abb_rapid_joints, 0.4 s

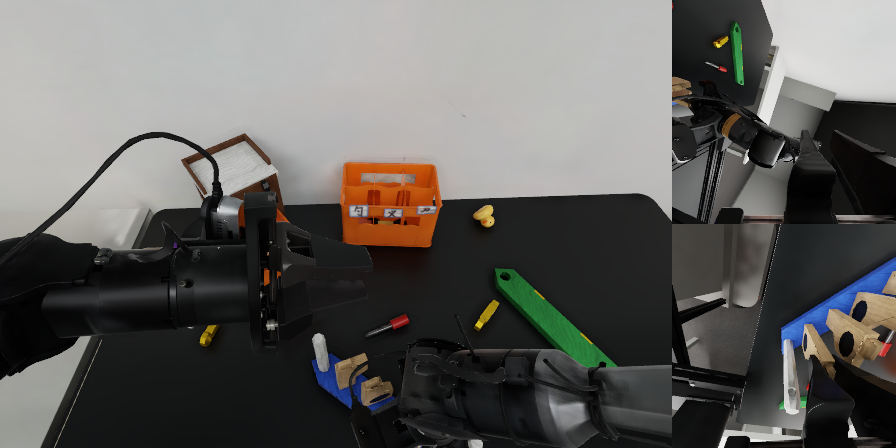R joints 69 98 -53 -11 55 -36, 128 -68 102, 5 -16 -99, 94 33 -1, 13. L joints -19 62 -44 -85 60 -8, 181 33 386, 15 -97 -18, 28 -13 95, 28. Camera 27 36 628, 65 3 -76, -1 -100 -4
T_ROB_R: MoveAbsJ [68.8,98.4,-53.2,-11.0,55.3,-35.9], vmax, fine, tool0;
T_ROB_R: g_MoveTo 12.9;
T_ROB_L: MoveAbsJ [-18.6,61.6,-44.0,-85.1,59.7,-8.4], vmax, fine, tool0;
T_ROB_L: g_MoveTo 27.7;

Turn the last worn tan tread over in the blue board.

T_ROB_R: MoveAbsJ [68.4,99.0,-52.9,-11.1,54.5,-35.7], vmax, fine, tool0;
T_ROB_R: g_MoveTo 7.3;
T_ROB_L: g_MoveTo 28.5;
